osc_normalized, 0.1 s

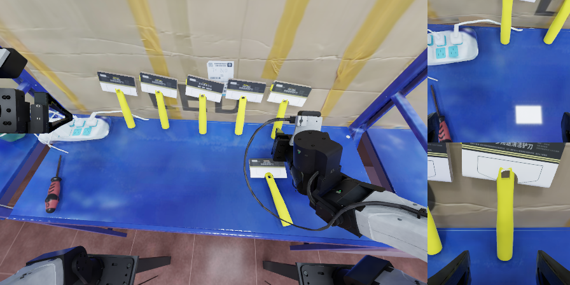R 347 -190 136, 93 -4 -37, -4 -100 2, 52. L 273 352 280, 56 0 -83, 0 -100 0, 96. Camera 55 1 550, 52 3 -85, 3 -100 -1

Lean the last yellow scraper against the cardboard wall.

[-0.072, 0.008, 0.001, -0.006, 0.101, 0.031, 0.04, 0.000, 0.000, 0.000, 0.000, 0.000, 0.000, -0.95]
